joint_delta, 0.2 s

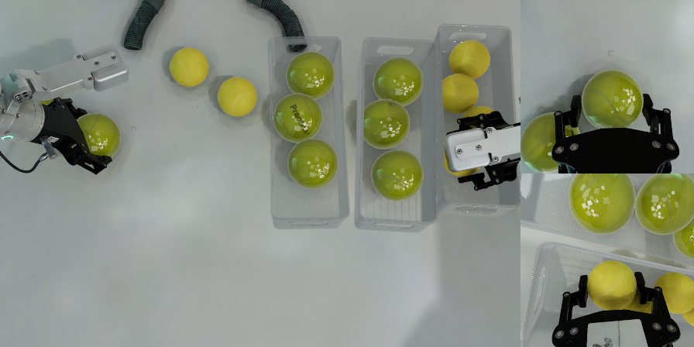R joints 86 33 -113 -39 35 -22 62, 570 -267 47, 11 42 -90, 95 22 22, 54. L joints -83 28 102 -38 -40 29 -60, 602 235 41, 17 -29 -94, -87 -49 0, 69. Camera 304 -2 867, 28 1 -96, -1 -100 -1

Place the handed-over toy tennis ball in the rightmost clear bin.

R491495499509499493496487 L507493498510497495502498
